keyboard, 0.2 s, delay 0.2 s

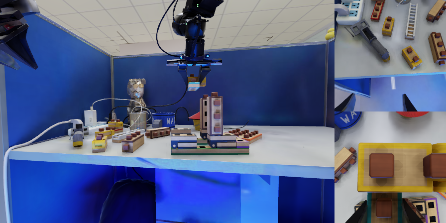R 87 -67 526, 3 86 52, 100 2 -9, 31. L -296 -88 319, 17 64 75, 97 0 -23, 45. Camera 124, 0 4 100, 100 1 0

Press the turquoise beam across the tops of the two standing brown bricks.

R> d9 r3 s21 q1 x13
